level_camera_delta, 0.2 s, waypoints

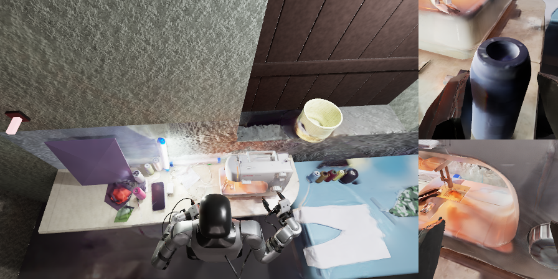R 320 1012 262, -38 26 89, 92 4 38, 80. L 3 1134 227, 89 24 38, 39 0 -92, 48. Camera 1217, 1 86 50, 100 -1 0

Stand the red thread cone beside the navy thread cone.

R500500500 L475440490499500499515
